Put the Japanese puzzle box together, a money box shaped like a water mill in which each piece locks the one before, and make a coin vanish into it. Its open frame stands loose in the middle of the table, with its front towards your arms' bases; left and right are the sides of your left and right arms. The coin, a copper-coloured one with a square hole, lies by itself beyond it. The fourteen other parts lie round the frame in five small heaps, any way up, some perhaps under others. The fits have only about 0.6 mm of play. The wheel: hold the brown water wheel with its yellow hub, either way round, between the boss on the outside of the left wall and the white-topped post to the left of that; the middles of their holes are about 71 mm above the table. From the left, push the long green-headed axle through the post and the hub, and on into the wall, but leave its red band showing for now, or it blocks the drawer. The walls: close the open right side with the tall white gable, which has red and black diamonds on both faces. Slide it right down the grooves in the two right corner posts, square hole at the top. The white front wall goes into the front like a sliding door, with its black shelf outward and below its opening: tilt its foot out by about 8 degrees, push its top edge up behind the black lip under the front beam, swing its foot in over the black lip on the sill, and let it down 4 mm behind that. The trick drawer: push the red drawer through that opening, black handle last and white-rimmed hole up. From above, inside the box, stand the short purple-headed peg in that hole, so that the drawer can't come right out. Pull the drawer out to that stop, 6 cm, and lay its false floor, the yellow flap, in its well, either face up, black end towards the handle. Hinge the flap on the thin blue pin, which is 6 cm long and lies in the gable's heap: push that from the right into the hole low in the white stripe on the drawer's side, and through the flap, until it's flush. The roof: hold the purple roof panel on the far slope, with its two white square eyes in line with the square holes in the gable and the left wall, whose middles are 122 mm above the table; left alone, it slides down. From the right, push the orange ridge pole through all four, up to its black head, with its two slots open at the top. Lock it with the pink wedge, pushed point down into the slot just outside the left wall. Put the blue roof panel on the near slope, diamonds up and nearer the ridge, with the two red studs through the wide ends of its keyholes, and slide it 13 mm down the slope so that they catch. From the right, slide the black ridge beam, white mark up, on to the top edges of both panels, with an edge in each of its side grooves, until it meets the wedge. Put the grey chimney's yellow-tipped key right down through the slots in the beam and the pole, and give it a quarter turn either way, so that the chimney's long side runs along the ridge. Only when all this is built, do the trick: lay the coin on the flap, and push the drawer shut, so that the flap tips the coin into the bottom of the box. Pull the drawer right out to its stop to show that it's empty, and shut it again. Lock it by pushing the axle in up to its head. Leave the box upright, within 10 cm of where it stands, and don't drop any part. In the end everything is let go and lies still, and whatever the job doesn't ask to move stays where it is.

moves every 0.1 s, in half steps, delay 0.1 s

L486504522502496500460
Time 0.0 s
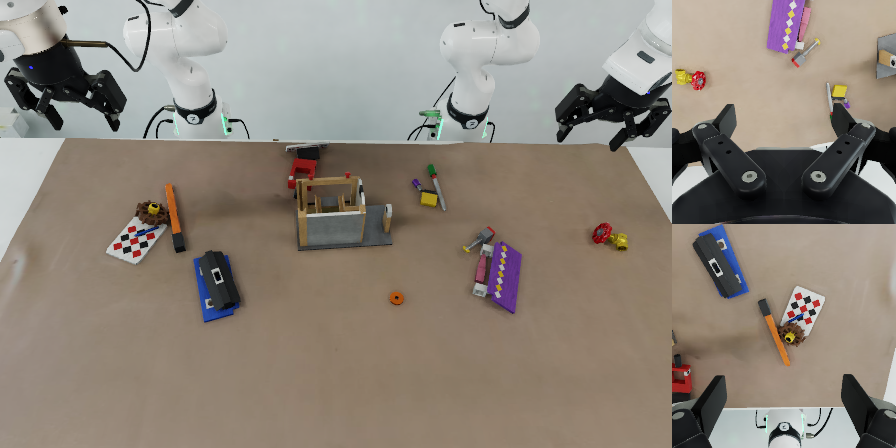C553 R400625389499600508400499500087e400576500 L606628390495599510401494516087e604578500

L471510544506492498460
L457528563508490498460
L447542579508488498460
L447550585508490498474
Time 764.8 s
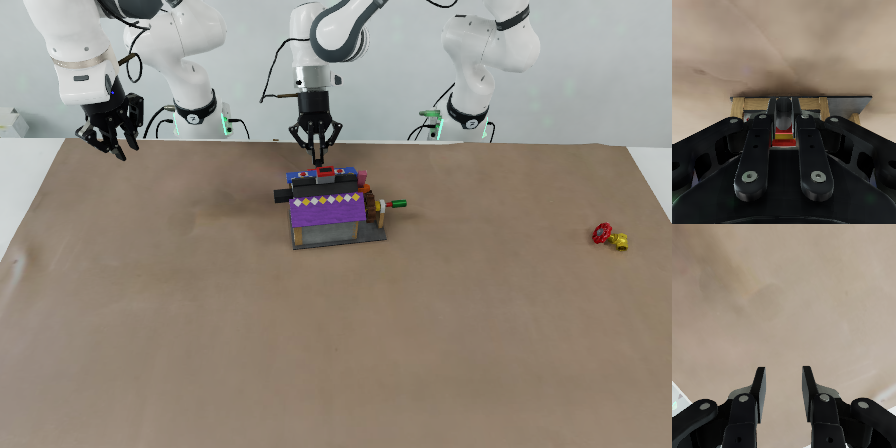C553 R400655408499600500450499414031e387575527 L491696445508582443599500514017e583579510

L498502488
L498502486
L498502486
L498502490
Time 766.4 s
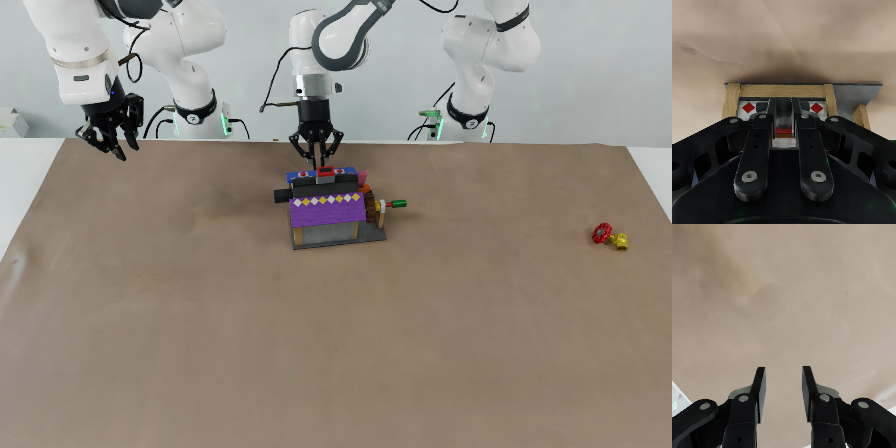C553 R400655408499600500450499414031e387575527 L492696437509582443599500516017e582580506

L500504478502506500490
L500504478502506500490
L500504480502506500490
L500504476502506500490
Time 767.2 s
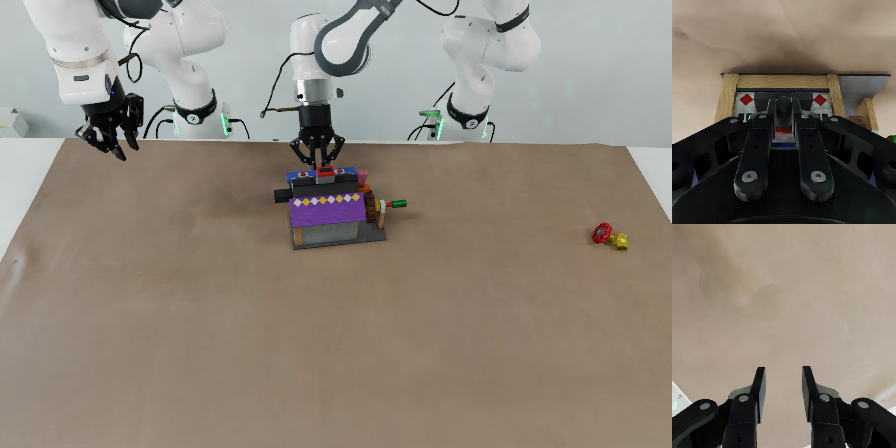C553 R400655408499600500450499414031e387575527 L493696433509581443599500515017e582580505

L502504476
L502504476
L500500500500500500490
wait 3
L500500500500500500516
L500500500500500500516
L500500500500500500516
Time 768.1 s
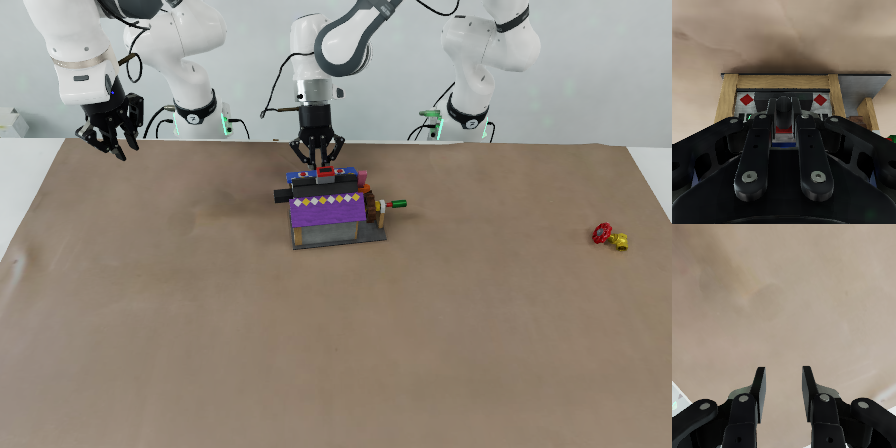C553 R400655408499600500450499414031e387575527 L493696432509581443599500515024e582580505

L498500502500500500509
L492502508
L490502510
L492502510
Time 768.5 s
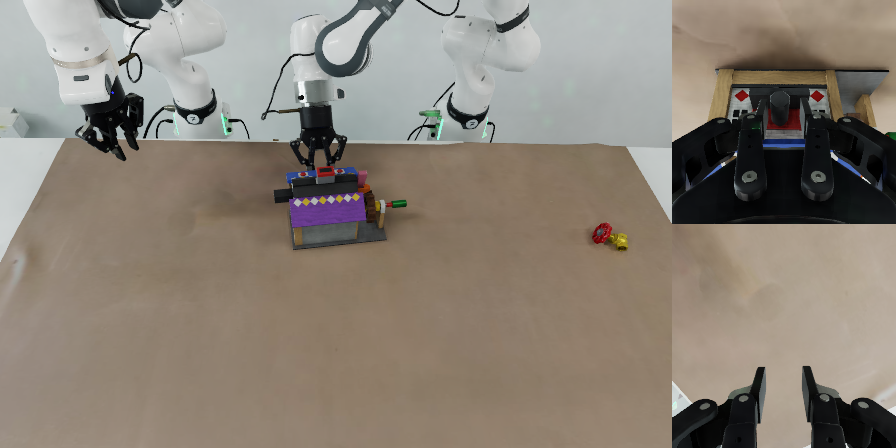C553 R400655408499600500450499414031e387575527 L494696431510581442599499516033e582580505

L492502510
L494502508
L496502504
L498502502
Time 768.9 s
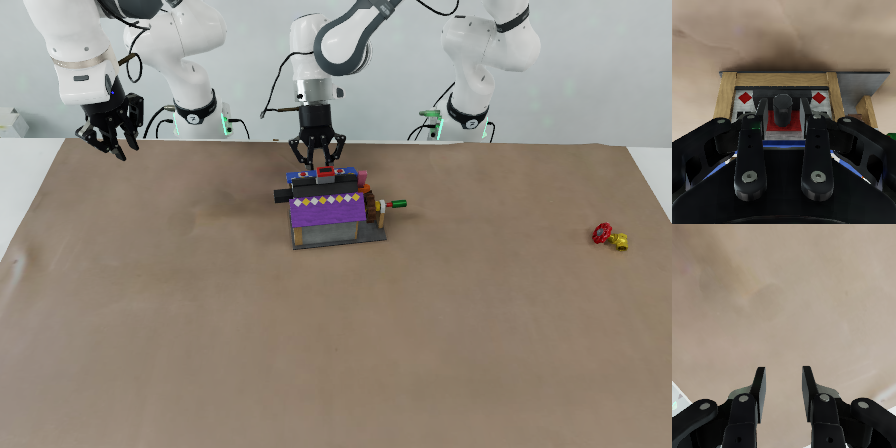C553 R400655408499600500450499414031e387575527 L493695432509581442599500515033e582580505

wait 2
L496484514
L496464526
L497442534502496506500
L507422536502490508500
L530406522500478514500
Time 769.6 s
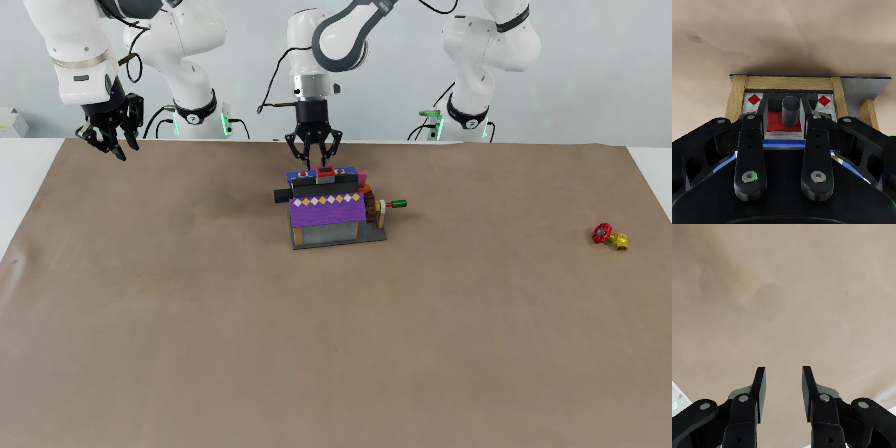C553 R400655408499600500450499414031e387575527 L490692436507583444598503517033e583579508

L548400509500468520500
L570406495502460522500
L586416485502456526500
L604432480502454526467
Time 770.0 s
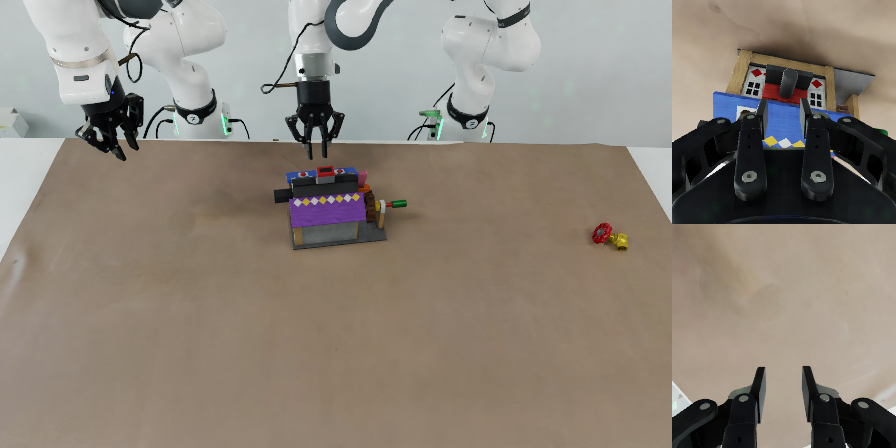C553 R400655408499600500450499414031e387575527 L493679435507585447593513534033e588577517

L612444480502452528467
L588462489502464522468
L588470489502466522485
L592474489502464524500
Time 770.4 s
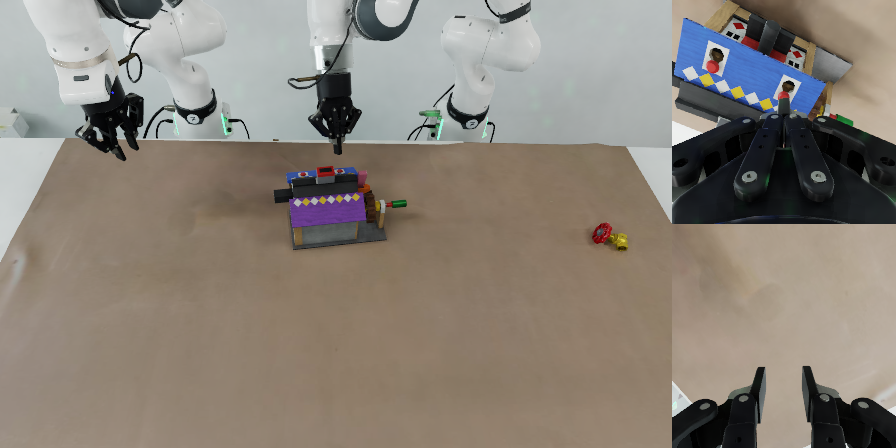C553 R400654408499600500450499414031e387575527 L505673431509586450583522552000e593576525

L578480493502470522500
L588482487502466522500
L594484487502462524500
L584486491500468522500
